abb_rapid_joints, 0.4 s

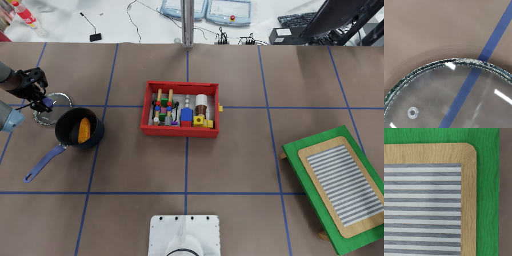R joints 77 -125 130 -82 138 1, 265 -674 252, -3 8 -100, 30 -95 -8, 43. L joints -65 -104 -73 -118 -131 26, 585 631 48, 0 0 -100, -87 -49 0, 63. Camera 188 -20 788, 36 -1 -93, 0 -100 1
T_ROB_R: MoveAbsJ [76.6,-124.5,129.8,-82.0,137.6,1.1], vmax, fine, tool0;
T_ROB_R: g_MoveTo 43.3;
T_ROB_L: MoveAbsJ [-65.1,-103.9,-72.6,-118.1,-130.9,26.1], vmax, fine, tool0;
T_ROB_L: g_MoveTo 63.1;

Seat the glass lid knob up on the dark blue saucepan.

T_ROB_R: g_MoveTo 43.6;
T_ROB_L: MoveAbsJ [-67.1,-103.1,-76.7,-113.3,-131.7,28.4], vmax, fine, tool0;
T_ROB_L: g_MoveTo 23.3;
